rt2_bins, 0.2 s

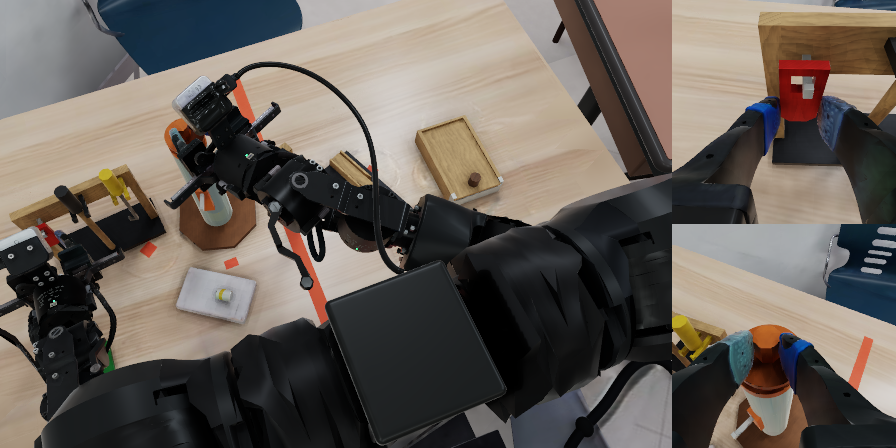R 379 92 233, 84 44 -33, 46 -89 0, 16. L 370 308 106, 94 12 -32, 12 -99 -1, 23. Camera -46 67 798, 39 -16 -91, -37 -93 0

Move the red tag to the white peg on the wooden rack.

0 128 128 127 128 129 128 255 129 128 126 128 128 128 255
